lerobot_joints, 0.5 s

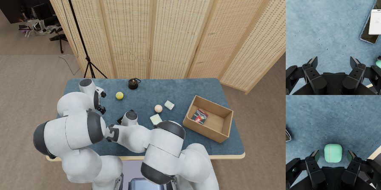R joints -83 -27 144 -137 72 151 19, 250 174 27, -12 24 -96, -90 -43 0, 67. L joints 6 -4 8 -150 1 145 -5, 419 352 145, -1 0 -100, -46 -89 0, 78. Camera -136 39 1189, 56 -1 -83, 1 -100 2
{"right_j1.pos": -82.5, "right_j2.pos": -27.4, "right_j3.pos": 144.0, "right_j4.pos": -136.6, "right_j5.pos": 71.6, "right_j6.pos": 151.2, "right_j7.pos": 19.2, "right_grip.pos": 78, "left_j1.pos": 6.5, "left_j2.pos": -4.2, "left_j3.pos": 7.5, "left_j4.pos": -149.7, "left_j5.pos": 1.0, "left_j6.pos": 145.3, "left_j7.pos": -4.6, "left_grip.pos": 91}

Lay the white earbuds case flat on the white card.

{"right_j1.pos": -82.3, "right_j2.pos": -27.7, "right_j3.pos": 143.8, "right_j4.pos": -136.4, "right_j5.pos": 70.5, "right_j6.pos": 151.0, "right_j7.pos": 20.4, "right_grip.pos": 10, "left_j1.pos": 6.4, "left_j2.pos": -4.2, "left_j3.pos": 7.5, "left_j4.pos": -149.7, "left_j5.pos": 1.0, "left_j6.pos": 145.3, "left_j7.pos": -4.6, "left_grip.pos": 91}
